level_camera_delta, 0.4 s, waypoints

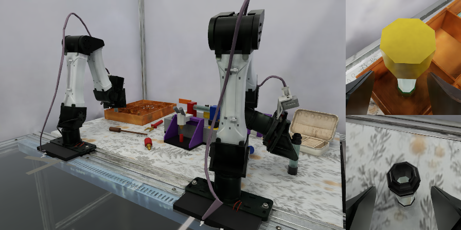R 349 276 634, 88 35 -32, -35 4 -94, 64. L -319 274 1243, -28 21 94, 96 1 28, 61. Camera 350, 0 26 97, 100 1 0

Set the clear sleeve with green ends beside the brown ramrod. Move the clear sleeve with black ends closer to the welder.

R502494494493501495499 L505502509500502499502
